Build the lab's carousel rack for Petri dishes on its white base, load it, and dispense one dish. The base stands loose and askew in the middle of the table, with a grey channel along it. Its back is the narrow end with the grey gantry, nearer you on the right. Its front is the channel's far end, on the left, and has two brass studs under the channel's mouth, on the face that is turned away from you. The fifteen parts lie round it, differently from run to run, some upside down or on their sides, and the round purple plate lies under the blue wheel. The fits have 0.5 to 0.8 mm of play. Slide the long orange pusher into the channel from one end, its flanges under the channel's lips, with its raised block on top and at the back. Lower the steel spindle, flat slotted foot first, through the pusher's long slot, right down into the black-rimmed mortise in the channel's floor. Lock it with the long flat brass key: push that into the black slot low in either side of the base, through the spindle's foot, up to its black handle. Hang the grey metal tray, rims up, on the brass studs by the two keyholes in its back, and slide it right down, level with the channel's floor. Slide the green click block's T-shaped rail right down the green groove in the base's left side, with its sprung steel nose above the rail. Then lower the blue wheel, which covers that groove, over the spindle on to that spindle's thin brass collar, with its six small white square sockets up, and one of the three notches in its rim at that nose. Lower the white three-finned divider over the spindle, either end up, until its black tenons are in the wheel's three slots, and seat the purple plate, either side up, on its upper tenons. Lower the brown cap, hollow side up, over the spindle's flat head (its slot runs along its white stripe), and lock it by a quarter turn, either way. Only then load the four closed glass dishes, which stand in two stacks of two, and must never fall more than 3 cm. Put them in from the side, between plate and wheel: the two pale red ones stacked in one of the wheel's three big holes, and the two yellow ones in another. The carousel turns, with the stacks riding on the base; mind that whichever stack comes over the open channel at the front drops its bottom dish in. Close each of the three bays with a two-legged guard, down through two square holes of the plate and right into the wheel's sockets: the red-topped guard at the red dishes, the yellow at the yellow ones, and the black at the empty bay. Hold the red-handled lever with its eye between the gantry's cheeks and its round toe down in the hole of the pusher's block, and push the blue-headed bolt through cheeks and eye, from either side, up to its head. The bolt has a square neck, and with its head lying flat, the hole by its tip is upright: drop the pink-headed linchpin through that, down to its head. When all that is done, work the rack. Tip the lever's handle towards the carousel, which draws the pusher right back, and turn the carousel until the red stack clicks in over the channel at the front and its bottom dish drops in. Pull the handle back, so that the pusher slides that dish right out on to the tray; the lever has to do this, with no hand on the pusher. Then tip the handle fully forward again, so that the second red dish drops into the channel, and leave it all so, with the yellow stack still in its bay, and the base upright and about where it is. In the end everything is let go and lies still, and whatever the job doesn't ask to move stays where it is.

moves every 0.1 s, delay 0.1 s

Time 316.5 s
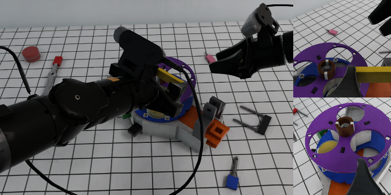C550 R532595356420553530546520587042 L508586338556541572579500439062

L499485517508476490490
L494492512507476493490
L491497508506477495490
L493496503505484497490
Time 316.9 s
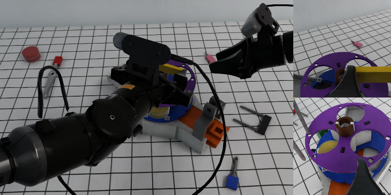C550 R532595356420553530546520587042 L506586343539533586591499459062

L494495500505488497490
L496495499504490497490
L497495498504491497490
L499494498504493498490
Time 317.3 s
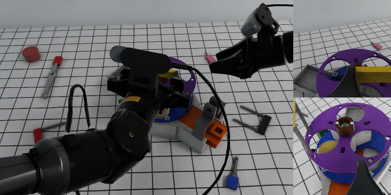C550 R532595356420553530546520587042 L501590343523530592597501476062

L501494498503495498490
L502494498503497497490
L503496498503498497490
L503497498503498497490
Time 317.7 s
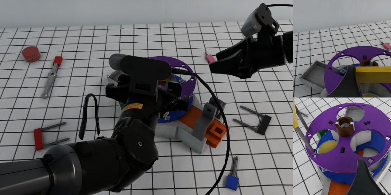C550 R532595356420553530546520587042 L499592343517530594598502482062

L506493498504499498490
L507490498503500498490
L507490498502501498490
L508490498502502498490
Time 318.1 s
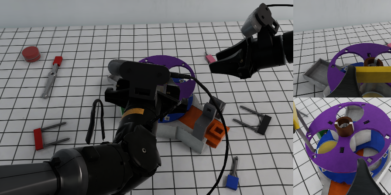C550 R532595356420553530546520587042 L499593343515528595599503484062

L508490499502502498490
L508490498502502498490
L507491499502502498490
L506491499502502498490
L505492500
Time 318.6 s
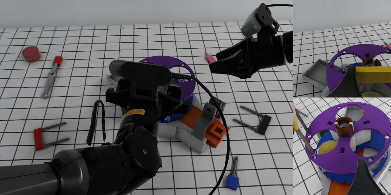C550 R532595356420553530546520587042 L500592342516527595598503483062

L503493500
L501495501
L501497500
hold
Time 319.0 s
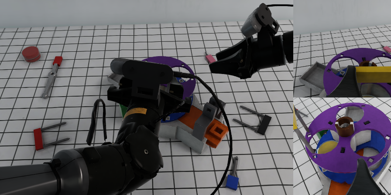C550 R532595356420553530546520587042 L501591342517526595598502482062

hold
hold
L500501500499499500505
L501503500
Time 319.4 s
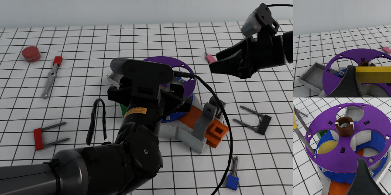C550 R532595356420553530546520587042 L501591342517526595598502482062

L501503499
L500504499
L499506500
L498507500
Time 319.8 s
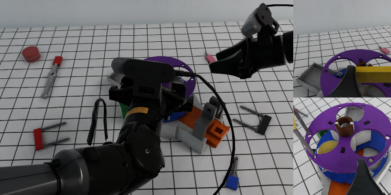C550 R532595356420553530546520587042 L502590342517526595598501482062

L498508501
L498509501
L498510501
L498511500
L497513500
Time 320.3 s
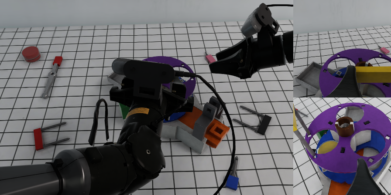C550 R532595356420553530546520587042 L502591342517526595598500482062

L496515500
L496517500
L496516500500498503500
L495514500500498503500
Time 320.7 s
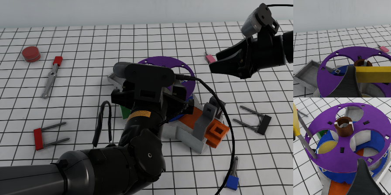C550 R532595356420553530546520587042 L502593342518526595598499482062

L495512500499498503500
L495512500499499503500
L495512499499499503500
L495512499499499503500
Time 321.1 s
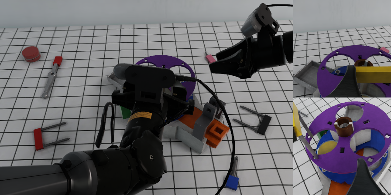C550 R532595356420553530546520587042 L502593342517525595598499482062

L495512500498499503500
L496511500498499503500
L496511500498499503500
L497510500498499503500
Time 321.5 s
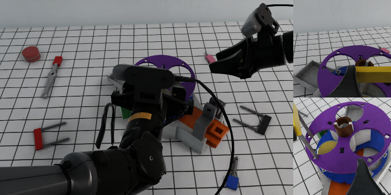C550 R532595356420553530546520587042 L502593342517524596599499483062

L497509499498500503500
L498509499498500503500
L499508499
L499508499
L499507499
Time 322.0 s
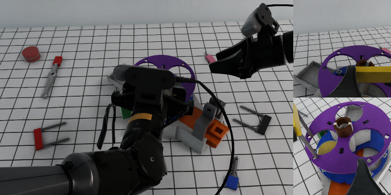C550 R532595356420553530546520587042 L502593342517524596599500483062

L499507499
L499507499
L499507499
L499507499
L499507499
L499507499
L499507499
L499507499
L498503497
L497498495497500502500
L496495494497500502500
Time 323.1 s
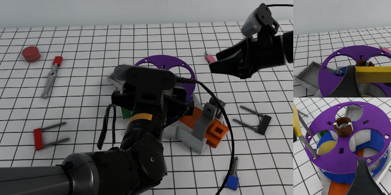C550 R532595356420553530546520587042 L502593342516524596598501483062

L495492493497499501500
L497493495
L499487498500499497500
L499481501503499495500
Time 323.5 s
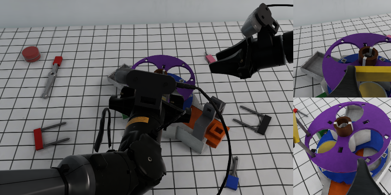C550 R532595356420553530546520587042 L501597340515532594598506483062

L499479502504499495500
L499478502504499494500
L500478502504499494500
L500480502504499495500
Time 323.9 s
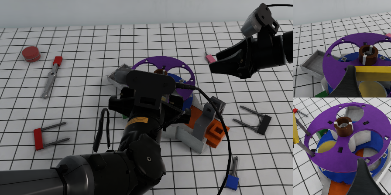C550 R532595356420553530546520587042 L500596340515532594598505482062

L501484502503499496500
L501488502503499497500
L501490502502499498500
L500492502502499498500
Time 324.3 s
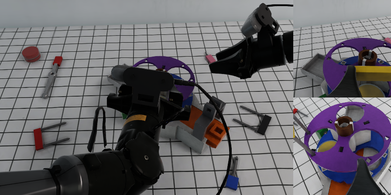C550 R532595356420553530546520587042 L500594340515530594598504483062

L500494502
L500497501
hold
hold
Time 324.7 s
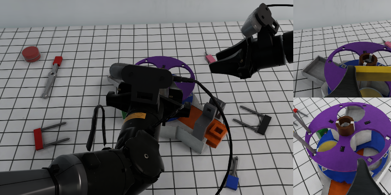C550 R532595356420553530546520587042 L500592340515529595599502484062

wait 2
L502501500
L502502500
L502502500
L501502500
L501502500
L501502500498500500500
L501502500
L501503501497500501500
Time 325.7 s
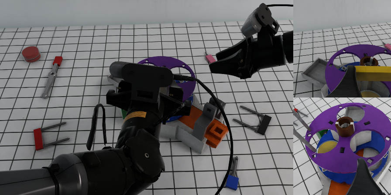C550 R532595356420553530546520587042 L500591340515528595599502484062

L500503501496500501500
L500503501496500501500
L499503501496500501500
L499502500496500501500
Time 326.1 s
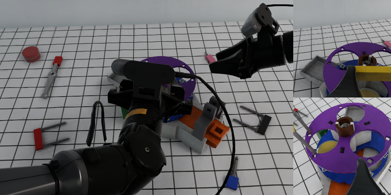C550 R532595356420553530546520587042 L501592341515532594599502484062

L500501500497499500500
L500500500497499500500
L500500500497500500500
L500500501497500500500
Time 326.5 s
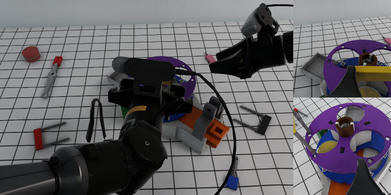C550 R532595356420553530546520587042 L501592341514534593599502484062

L500500501497500500500
L500499501497500500500
L500499500497500500500
hold
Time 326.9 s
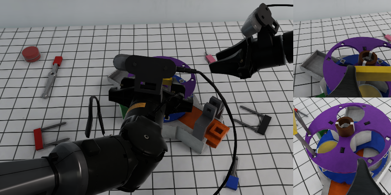C550 R532595356420553530546520587042 L501593341514537592599502484062

L501499501497500500500
hold
L501499501497500500500
hold
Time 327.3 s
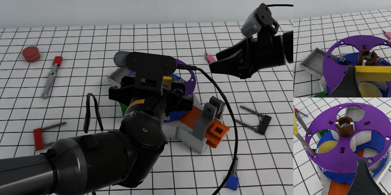C550 R532595356420553530546520587042 L501593341514540591599502484062

L501499500497500500500
L501499501
L501499501497500500500
hold
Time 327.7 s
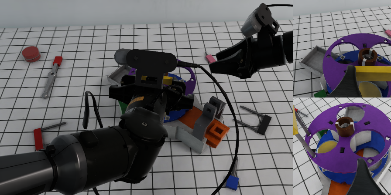C550 R532595356420553530546520587042 L501593342514542590599502484062

hold
L501502500
L501503500
L502503499
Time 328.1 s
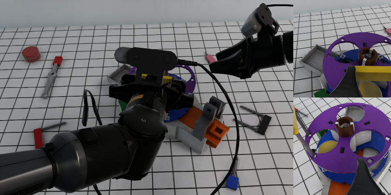C550 R532595356420553530546520587042 L501593342514543589599502484062

L502503499
L500503499
L498503500
L499504501
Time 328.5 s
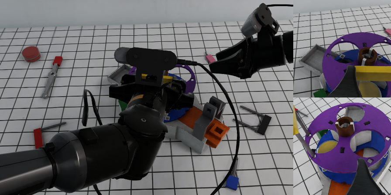C550 R532595356420553530546520587042 L501593342514543589599501484062

L500504502
L501504500
L503504499
L502504498
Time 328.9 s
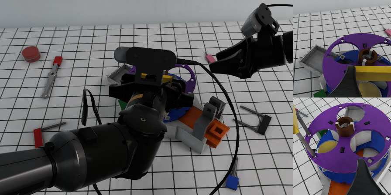C550 R532595356420553530546520587042 L501593342514543589599501484062

L500504497
L498504499
L497505500
L499505501
L501505501
L502508500
L501511499
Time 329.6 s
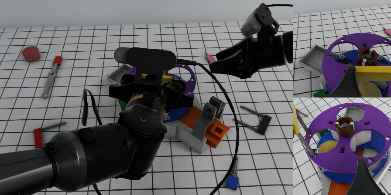C550 R532595356420553530546520587042 L501593342514543589599501484062

L501511498
L500510498
L500509498
L500509498
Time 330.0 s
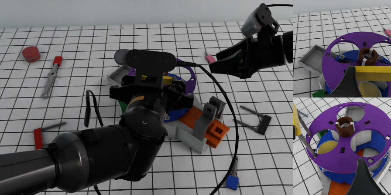C550 R532595356420553530546520587042 L501594342514542590599500485062

L500508499
L500507499
L500504499
hold
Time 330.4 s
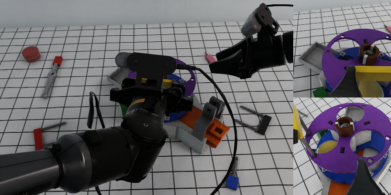C550 R532595356420553530546520587042 L501596342513544589599501485062

hold
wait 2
L500506500
L500512500
L500518500
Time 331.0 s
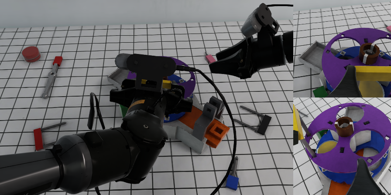C550 R532595356420553530546520587042 L501597342513543589599501485062

L501520500501500500500
L501519501
L500516501
L499511501
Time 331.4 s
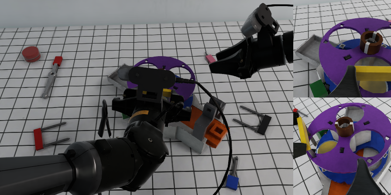C550 R532595356420553530546520587042 L501604342514543589599502484062

L499509501
L499508501
L498508501
L498506501
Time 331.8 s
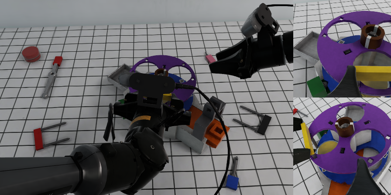C550 R532595356420553530546520587042 L501606342514543589599501484062

L498505501
L498505501
L498506501
L498507501
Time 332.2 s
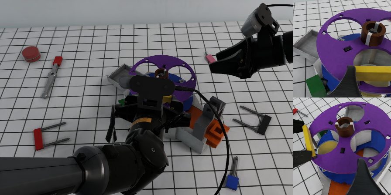C550 R532595356420553530546520587042 L501608342514543589599501484062

L498505501
L498503501
L498503501
L498503501
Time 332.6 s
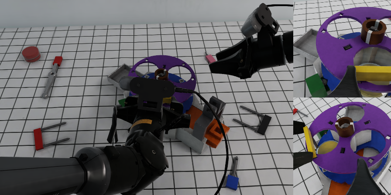C550 R532595356420553530546520587042 L501608342514542589599501484062

L498503501
L498503500
L498502500
L498502500
L499502500
L499502500
L499502500
L499502500
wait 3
R511501505500501500500 L499501500500499500514
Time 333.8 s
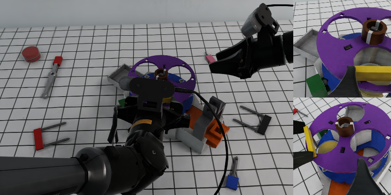C550 R532595356420553530546520587042 L501608342514542590599501484062

R522501509500503500500 L500501500500499500512
R533502513500505499500 L498495490500499499507
R537502515501505499500 L496484480
R532501512501504499500 L496474479503502497500
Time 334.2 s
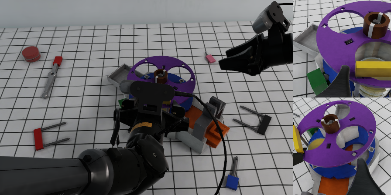C550 R539596359422552533550521584042 L500610340513544589599502485073

R527502509 L496466484505505495500
R515502504 L498463505506510494494
R506501501 L501464522507515493494
L500472528505518496489
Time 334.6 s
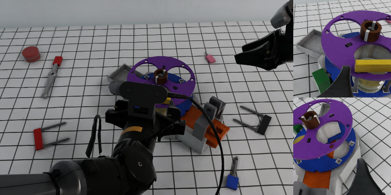C550 R547596363423552537553521582042 L498602339521540589597499478068

R500501498 L497478526503519499489
R500501498 L495486516498519503489
R500502498 L494490509495519505489
L494494498491518507489
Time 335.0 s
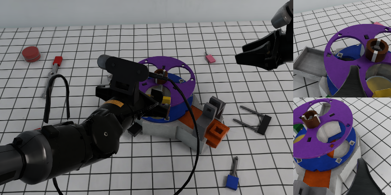C550 R547596363423552536553520583042 L495602346537544582591500459052

L494497489487517508489
L490493485486512508489
L488488486487507507489
L489485492492503505489
